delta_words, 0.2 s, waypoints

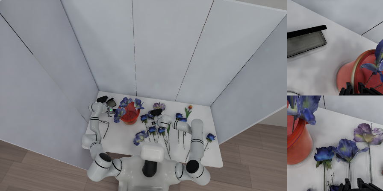R 123 1261 506, -11 92 37, 97 1 25, 23. L -207 1204 577, 33 89 33, 92 -38 11, 21. Camera 1361, 1 85 53, 100 -1 0

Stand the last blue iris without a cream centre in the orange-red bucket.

R right 6 down 10 tipnear 2 cw 2 tipright 1 close 1 L left 1 tipnear 1 close 21
